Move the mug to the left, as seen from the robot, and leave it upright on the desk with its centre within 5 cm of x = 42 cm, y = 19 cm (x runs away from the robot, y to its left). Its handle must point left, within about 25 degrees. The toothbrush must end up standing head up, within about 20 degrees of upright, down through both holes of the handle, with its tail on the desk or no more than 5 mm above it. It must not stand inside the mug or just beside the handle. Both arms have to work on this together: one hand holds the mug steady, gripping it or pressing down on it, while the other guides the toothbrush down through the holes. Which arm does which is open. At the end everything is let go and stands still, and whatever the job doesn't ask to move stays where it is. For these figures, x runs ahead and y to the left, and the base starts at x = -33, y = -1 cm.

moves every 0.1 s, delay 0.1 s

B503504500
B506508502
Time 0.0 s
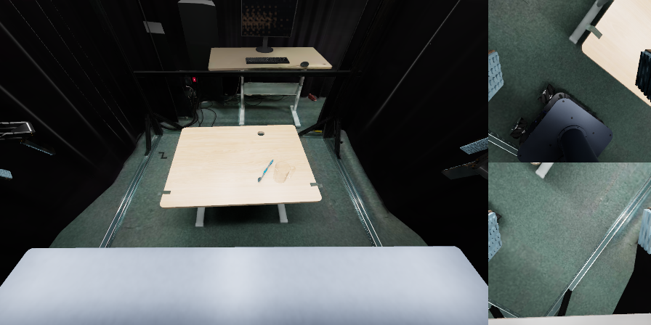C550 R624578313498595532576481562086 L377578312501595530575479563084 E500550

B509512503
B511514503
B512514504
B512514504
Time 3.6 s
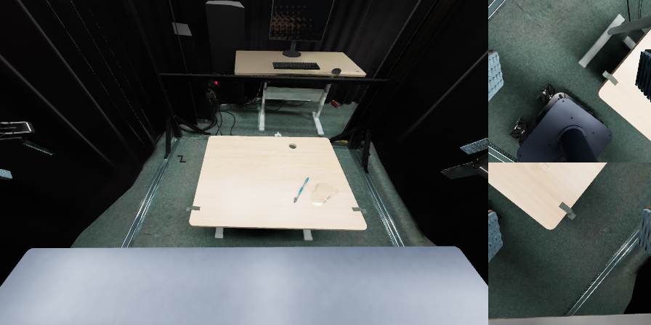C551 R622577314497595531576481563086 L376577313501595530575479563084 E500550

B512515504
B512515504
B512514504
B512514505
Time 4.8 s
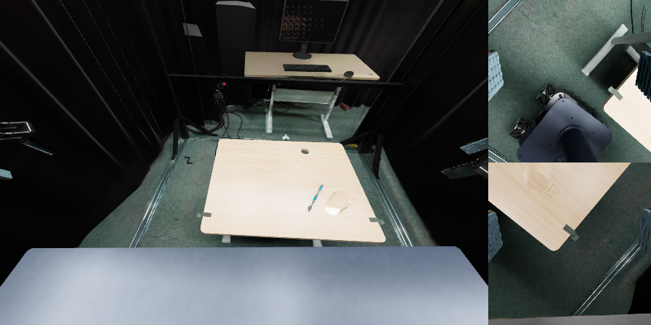C551 R618574314497595531576481563086 L372575312501595530575479563084 E500550

B512514505
B512514504
B512514504
B512514504
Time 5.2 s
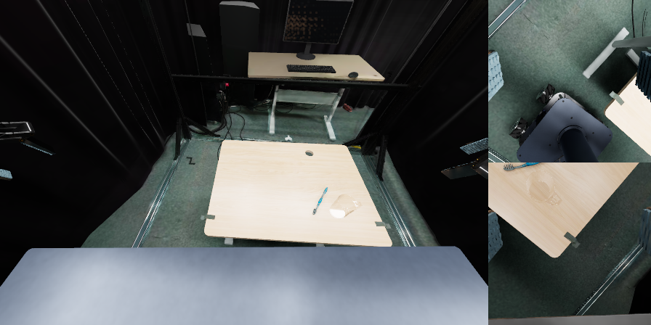C550 R623578315498595531576481562086 L376578314501595530575479563084 E500550

B512515504
B512515505
B512515505
B512514504
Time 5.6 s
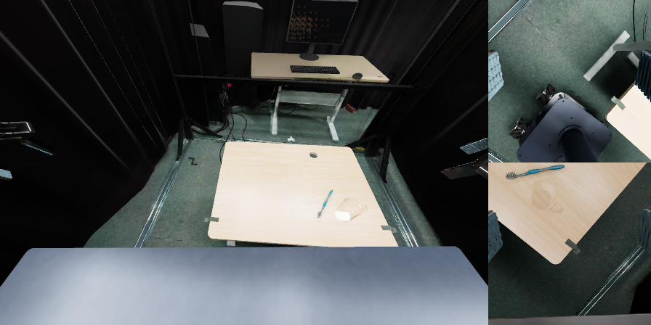C551 R622577314498595531576481562086 L375577314501595530575479562084 E500550

B512514504
B512514504
B512514505
B512515505
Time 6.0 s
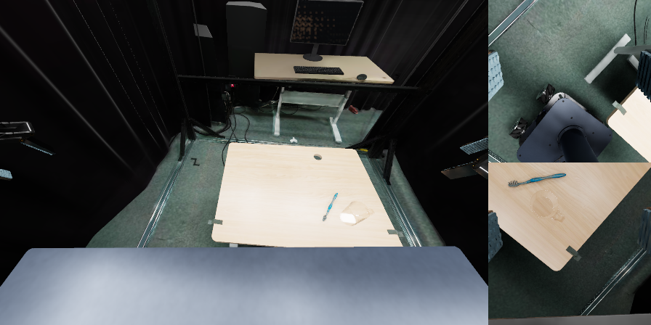C551 R622576315498595531576481562086 L375576314501595530575479563084 E500550

B512515505
B512515504
B509510503
B506506502
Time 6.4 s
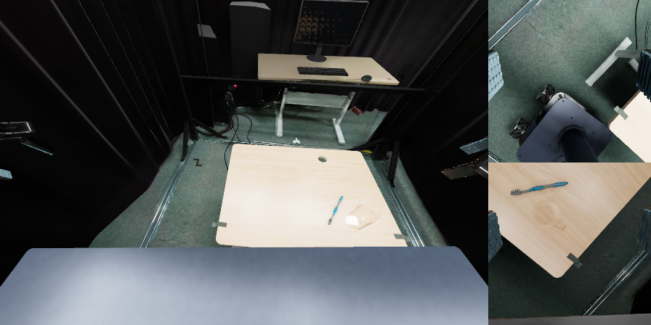C551 R622578315497595531575481564086 L376578310501595530574479564084 E500550

hold
hold
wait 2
R500503502
R500511507498502501500
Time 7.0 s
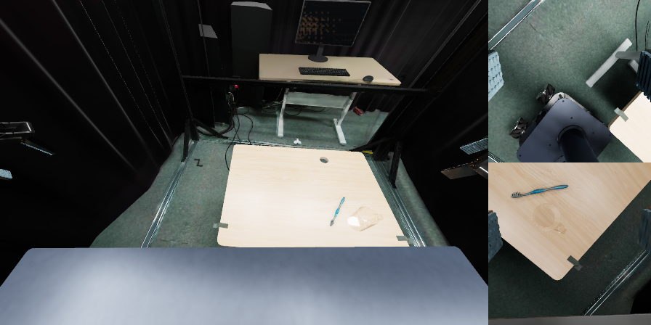C551 R625578312498595531576481562086 L378578312502595530576479562084 E500550

R499522514496504502500
R499533518495506502500
R500544520493507501500
R501555520492507501500
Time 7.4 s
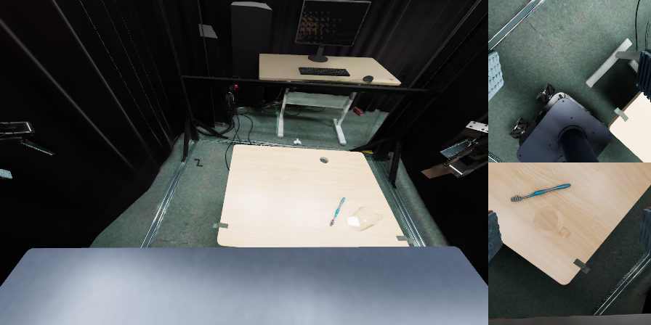C551 R625592320498597525582488556086 L378578313502595530576479562084 E500550

R501563517491508501500
R501569512491508501500
R501573505491508501500
R502574498491508500500
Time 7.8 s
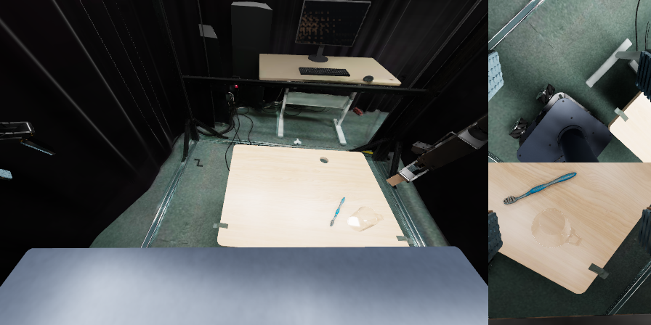C551 R625624326499599511589496545086 L378578312502595530576479562084 E500550

R502570493492506500500
R501563489493505500500
R501553487494505500500
R501540488495503500500
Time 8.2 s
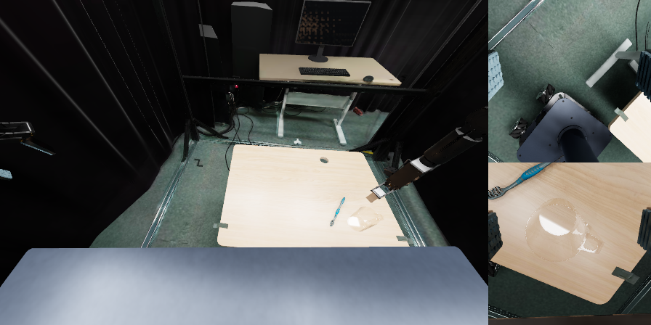C551 R626649322499600502593500538086 L378578312502595530576479562084 E500550

R501523492497502500500
R500508496
hold
hold
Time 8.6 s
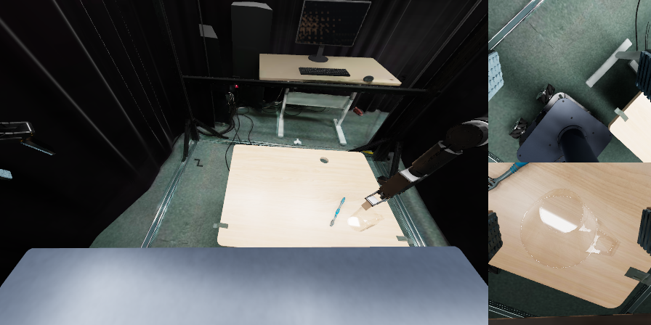C551 R626652320499600500593501537086 L378578312502595530576479562084 E500550

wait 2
R496504497500504499495
R492508494500508499495
R492509493500508500490
R494507495500506500490
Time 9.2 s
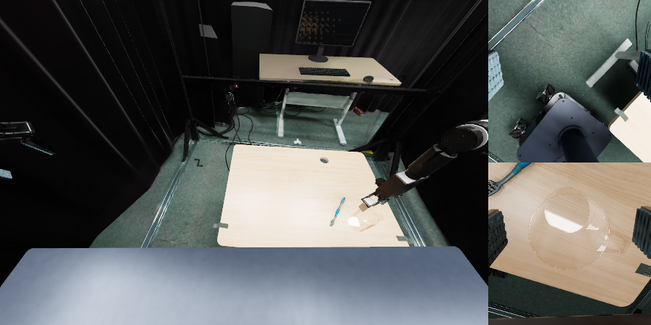C551 R623655318500600500597500526076 L378578312502595530576479562084 E500550

R494507494500507500490
R492508493500509500490
R492509493500509500490
R493507495500506500490
